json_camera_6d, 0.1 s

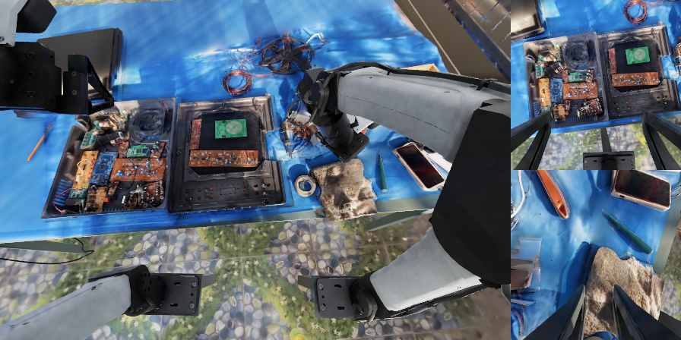R 232 -50 533, 54 28 80, 50 66 -57, 31. L -264 -103 302, 2 -6 100, 100 4 -2, 98. Camera 541, -1 -42 -91
{"right": {"position": [0.232, -0.050, 0.533], "rotation": [0.681, -0.700, -0.216, 0.497, 0.658, -0.566], "gripper": 0.031}, "left": {"position": [-0.264, -0.103, 0.302], "rotation": [0.038, -0.997, -0.061, 0.999, 0.039, -0.019], "gripper": 0.098}}

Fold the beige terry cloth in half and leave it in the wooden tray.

{"right": {"position": [0.231, -0.043, 0.544], "rotation": [0.670, -0.663, -0.333, 0.415, 0.707, -0.573], "gripper": 0.031}, "left": {"position": [-0.264, -0.103, 0.302], "rotation": [0.038, -0.997, -0.061, 0.999, 0.039, -0.019], "gripper": 0.098}}
